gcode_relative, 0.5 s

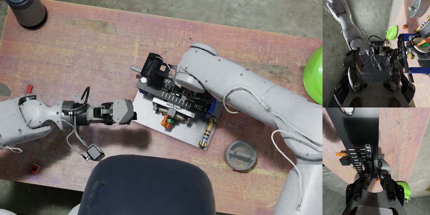R 446 -40 154, 8 10 -99, 97 -25 5, 11. L 311 78 283, 16 -99 2, -1 -2 -100, 78. Camera 181 -15 1303, 15 2 -99, 15 -99 0

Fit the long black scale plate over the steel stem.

T1 G91 G1 X0.4 Y1.2 Z-5.3 A-2.7 B0.7 C0.0 S0.0
T2 G91 G1 X0.0 Y0.0 Z0.0 A0.0 B0.0 C0.0 S77.0
